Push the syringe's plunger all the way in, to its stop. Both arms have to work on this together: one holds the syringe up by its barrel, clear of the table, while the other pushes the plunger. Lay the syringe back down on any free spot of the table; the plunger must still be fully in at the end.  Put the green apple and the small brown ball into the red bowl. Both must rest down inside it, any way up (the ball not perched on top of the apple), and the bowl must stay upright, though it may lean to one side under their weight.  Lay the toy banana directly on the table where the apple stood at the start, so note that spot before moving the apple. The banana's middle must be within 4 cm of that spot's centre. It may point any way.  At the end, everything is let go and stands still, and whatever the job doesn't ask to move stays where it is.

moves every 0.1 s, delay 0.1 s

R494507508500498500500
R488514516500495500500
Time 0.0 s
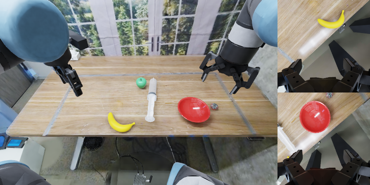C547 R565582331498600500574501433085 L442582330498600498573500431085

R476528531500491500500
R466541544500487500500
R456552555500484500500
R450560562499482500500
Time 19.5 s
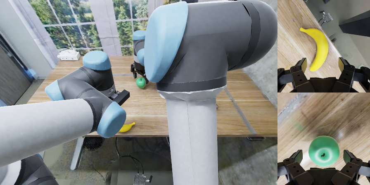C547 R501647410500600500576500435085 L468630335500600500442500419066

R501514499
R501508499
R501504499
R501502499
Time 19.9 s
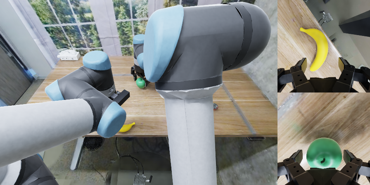C547 R501651410500600500576500435085 L468630335500600500442500419066

hold
hold
hold
hold
R501499500500501500460 L501510500
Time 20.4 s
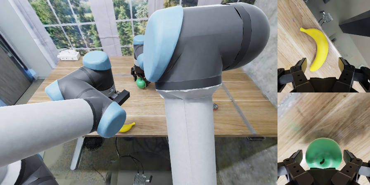C547 R501651410500600500576500435085 L468630335500600500442500419066

R501498500500501500460 L501520499
R500498500500501500460 L502536498
R500498500 L501550497
R500498500500500500460 L501555497
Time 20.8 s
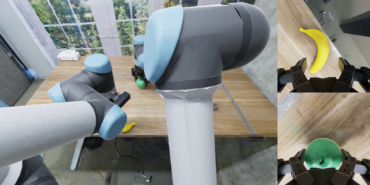C547 R502651410500600499576500435067 L468634335500600501442500419066

R500498500500500500460 L500556498
R500485500500500500460 L499548498
R500473500500500500460 L499540498
R504450497 L499531498
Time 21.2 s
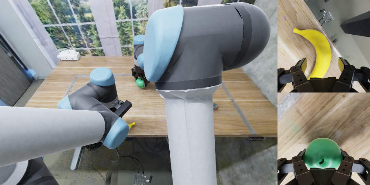C547 R502651409500600499576499435062 L469647335500600501442501419066

R508430495 L499524498
R525424482 L499516498
R541425469 L499510498
R559441455 L499506498
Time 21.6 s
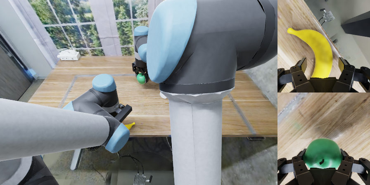C547 R504638407500600499576499435062 L469653335500600501442501419066

R571458444 L499504498
R579472437 L499502498
R583482433 L499501499
R585487431
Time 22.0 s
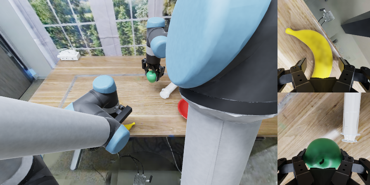C547 R520627395500600499576499435062 L469654335500600501442500419066

R586490430
R586493430
R586495430
R583498432
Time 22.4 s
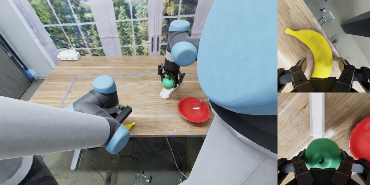C547 R541625378500600499576499435062 L469654335500600501442500419066

R580501435
R568503444
R557504453
R543504465
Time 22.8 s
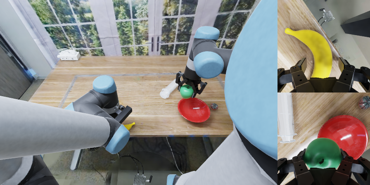C547 R560625362500600499576499435062 L469654335500600500442500419066

R532503474
R521501484
R512500491
R507499496
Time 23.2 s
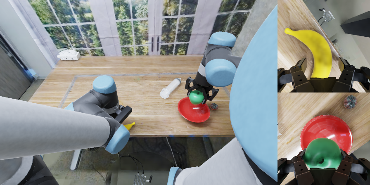C547 R568627355500600499576500435062 L469654335500600500442500419066

R503498498
R502498500
R501498500
R501498501
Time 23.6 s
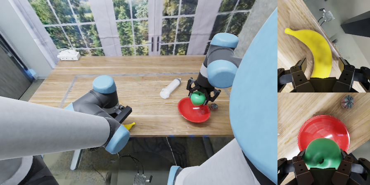C547 R569627354500600499576500435062 L469654335500600500442500419066

R500498501
R500497501
R500497501
R500498501
R500498501
R500498501
R500498501
R501510501 L500500500500500500460
R501522502 L500500500500500500460
R502540502 L500500500500500500460
R502554502
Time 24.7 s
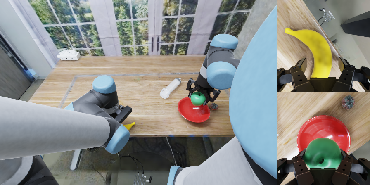C547 R570629354500600500576500435062 L469654335500600500442500419060

R501555501 L500499500500500500460
R501552500 L500499500500500500460
R500542500 L500486499500500500465
R500533499 L500474499500500500466
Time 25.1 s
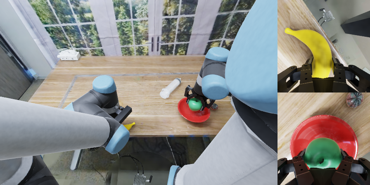C547 R570641354500600500576500435062 L469654335500600500442500419034

R500522499 L502451505500498500466
R500514499 L505433510500495500490
R500508500 L515432532500491500490
R500504500 L524436552500486500490
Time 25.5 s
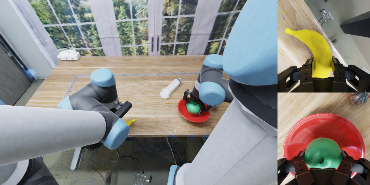C547 R570647354500600500576500435062 L469645336500600500443500418034

R500502500 L532457572500483500490
L538475587500482500490
L542492595500481500490
L544503600500481500490
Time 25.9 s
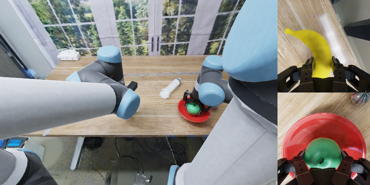C547 R570648354500600500576500435062 L476633351499600500454500411034

L545509602500480500490
L546512602500480500490
L546515602500480500490
L545518602500480500490
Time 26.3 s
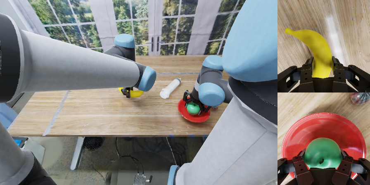C547 R570648354500600500576500435062 L487634375500600500469500405034

L541529593500481500490
L537539584500482500490
L527544561500487500490
L518547541500492500490
